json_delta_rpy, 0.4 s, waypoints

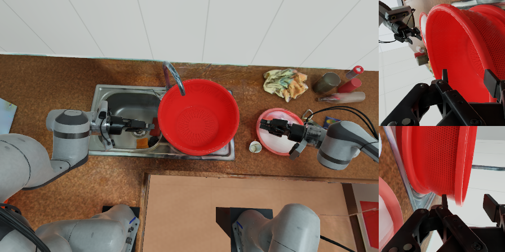R 445 -329 168, 35 89 -30, 7 30 95, 53. L 391 168 214, 10 -90 -43, 13 44 -89, 53. Camera 154 2 950, 32 0 -95, 4 -100 1

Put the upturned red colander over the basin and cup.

{"right": {"position": {"x": 25.7, "y": 34.9, "z": -16.2}, "rotation": {"roll": 3.8, "pitch": -3.6, "yaw": 0.8}, "grip": 0.60}, "left": {"position": {"x": 58.9, "y": 33.9, "z": -51.0}, "rotation": {"roll": -10.5, "pitch": 4.5, "yaw": 7.6}}}
